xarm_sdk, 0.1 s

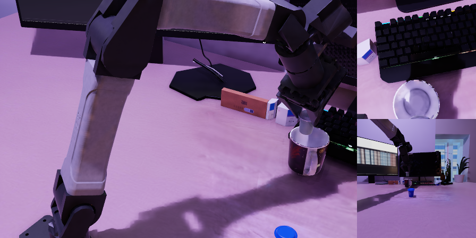R 407 -229 142, 60 -14 -79, -24 -97 -1, 34. Camera -336 -441 611, 70 47 -54, 56 -83 0
arm.set_servo_cartesian([406.9, -229.0, 141.6, -179.0, -38.2, -14.5])
arm.set_gripper_position(393)

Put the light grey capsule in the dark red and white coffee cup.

arm.set_servo_cartesian([412.7, -230.2, 140.2, -179.1, -38.5, -14.5])
arm.set_gripper_position(268)
